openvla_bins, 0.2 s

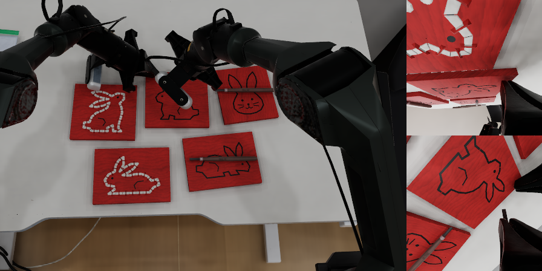R -38 -145 885, -26 4 96, -69 -71 -16, 7. L -120 -144 938, 56 27 78, -2 -94 34, 0. Camera 851, 9 -37 -92

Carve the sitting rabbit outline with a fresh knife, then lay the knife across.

128 131 118 110 125 143 0 128 128 128 128 128 128 0
